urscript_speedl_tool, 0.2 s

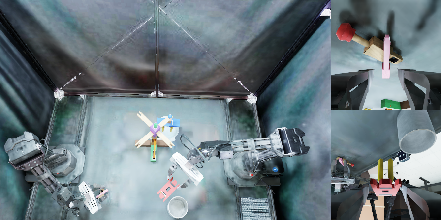R 71 997 136, -47 75 -47, 70 0 -71, 43. L -261 1200 120, 44 85 30, -58 2 81, 37. Camera 1228, 3 90 43, 100 -3 0

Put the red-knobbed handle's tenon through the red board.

speedl(in_tool([0.000, 0.000, 0.000, 0.00, 0.00, 0.00]), a=5) # right
rq_move(255) # right
speedl(in_tool([-0.002, 0.004, 0.002, 0.01, 0.01, -0.01]), a=5) # left
rq_move(255) # left
